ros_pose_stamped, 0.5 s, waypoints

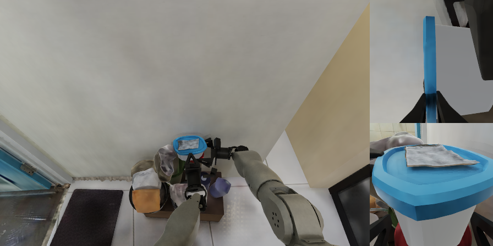R 622 -4 512, 11 99 -7, 99 -11 0, 89. L 566 35 569, 100 8 0, -1 1 -100, 12. Base. Camera 157 59 1318, 63 0 -78, 0 -100 -1
right_pose: {position: {x: 0.6221, y: -0.0042, z: 0.5123}, orientation: {x: -0.543, y: -0.487, z: -0.509, w: 0.456}}
right_gripper: {position: 0.0895}
left_pose: {position: {x: 0.5663, y: 0.0354, z: 0.5689}, orientation: {x: -0.520, y: 0.482, z: -0.476, w: 0.521}}
left_gripper: {position: 0.0118}
base: {forward: 0.0000, left: 0.0000, turn_left: 0.000}

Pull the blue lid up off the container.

right_pose: {position: {x: 0.6207, y: -0.0032, z: 0.5101}, orientation: {x: -0.543, y: -0.488, z: -0.507, w: 0.458}}
right_gripper: {position: 0.0485}
left_pose: {position: {x: 0.5646, y: 0.0347, z: 0.5664}, orientation: {x: -0.520, y: 0.482, z: -0.476, w: 0.520}}
left_gripper: {position: 0.0000}
base: {forward: 0.0000, left: 0.0001, turn_left: 0.000}
